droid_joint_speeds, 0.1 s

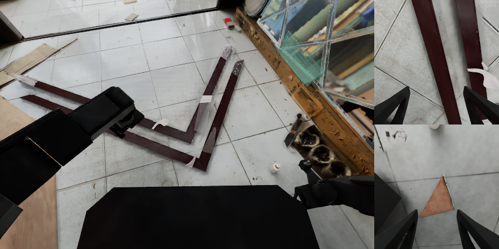R joints -32 65 103 -99 -86 -30 24, 280 -383 117, -1 0 -100, 17 -99 0, 54. L joints 37 -26 -54 71 112 79 -12, 551 259 148, 10 14 -98, 79 -61 -1, 75. Torso joints 329. Base. Camera 215 23 752, 50 0 -87, -1 -100 -1

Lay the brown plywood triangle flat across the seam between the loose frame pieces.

[0.38, -0.09, 0.00, 0.39, -0.14, 0.19, -0.42, 0.23, 0.00, 0.00, 0.00, 0.00, 0.00, 0.00, 0.00, 0.24, 0.000, 0.000, 0.000, 0.00]
